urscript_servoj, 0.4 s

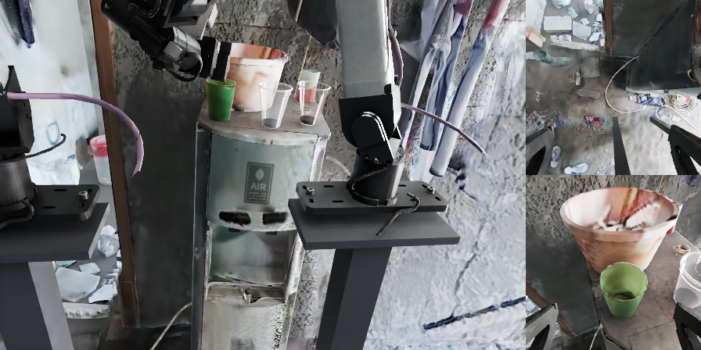R joints 57 106 61 -16 67 63, 335 -4 136, 87 -36 -34, -39 -92 -5, 89. L joints 13 74 89 -78 7 11, 277 271 300, 47 -2 -88, 0 -100 2, 90. Camera -412 0 279, 87 -16 -46, -15 -99 7
servoj([0.9877, 1.8529, 1.0569, -0.2836, 1.1702, 1.0962]) # right
rq_move(1) # right
servoj([0.2249, 1.2926, 1.5611, -1.3599, 0.1206, 0.1851]) # left
rq_move(0) # left

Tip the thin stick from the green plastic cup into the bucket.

servoj([0.9631, 1.8304, 1.1011, -0.3693, 1.1710, 1.0795]) # right
rq_move(0) # right
